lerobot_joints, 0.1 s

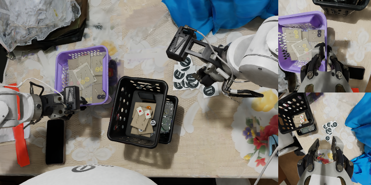R joints -30 -18 27 -121 -10 -14 55, 361 -156 210, 20 55 -81, 88 -47 -10, 42. L joints 78 -23 -57 -113 67 -46 -23, 314 233 90, 16 -50 -85, -99 -3 -17, 3. Camera 148 -205 877, 23 29 -93, -1 -95 -30
{"right_j1.pos": -29.6, "right_j2.pos": -18.3, "right_j3.pos": 26.7, "right_j4.pos": -121.3, "right_j5.pos": -9.9, "right_j6.pos": -13.6, "right_j7.pos": 55.3, "right_grip.pos": 35, "left_j1.pos": 77.7, "left_j2.pos": -22.8, "left_j3.pos": -57.0, "left_j4.pos": -112.7, "left_j5.pos": 66.8, "left_j6.pos": -46.0, "left_j7.pos": -23.2, "left_grip.pos": 3}

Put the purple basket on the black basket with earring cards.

{"right_j1.pos": -29.6, "right_j2.pos": -18.3, "right_j3.pos": 26.7, "right_j4.pos": -121.3, "right_j5.pos": -9.9, "right_j6.pos": -13.6, "right_j7.pos": 55.3, "right_grip.pos": 35, "left_j1.pos": 76.6, "left_j2.pos": -18.6, "left_j3.pos": -58.6, "left_j4.pos": -117.1, "left_j5.pos": 60.7, "left_j6.pos": -45.9, "left_j7.pos": -26.0, "left_grip.pos": 0}
